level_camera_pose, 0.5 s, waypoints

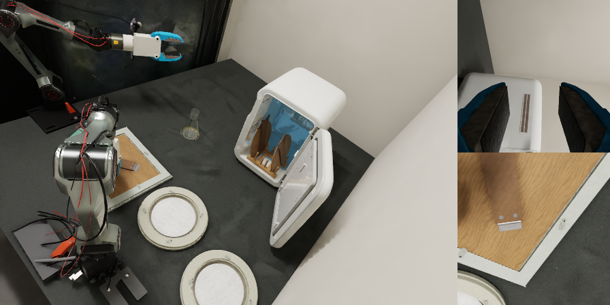R -194 809 591, 4 100 8, 23 -8 97, 23. L -60 541 1083, 95 -2 30, -6 -99 11, 49. Camera 863, 19 69 70, 96 -27 0
R451702398504600508523492597023 L485635521595498530494401511049

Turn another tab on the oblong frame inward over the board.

R435701398494599512490487599023 L485635521595498530494401511050
